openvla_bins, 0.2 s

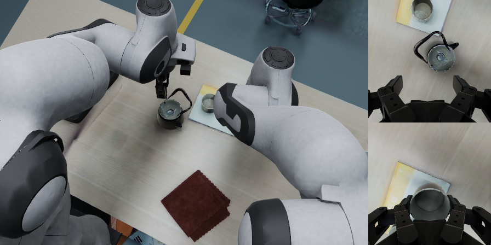R 203 -24 997, 0 36 93, 1 93 -36, 55. L -57 -118 949, 1 37 93, -8 93 -37, 80. Camera 1024, 0 -36 -93

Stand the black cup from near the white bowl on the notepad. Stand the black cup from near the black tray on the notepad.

119 117 152 128 128 128 44 122 127 126 128 128 128 241
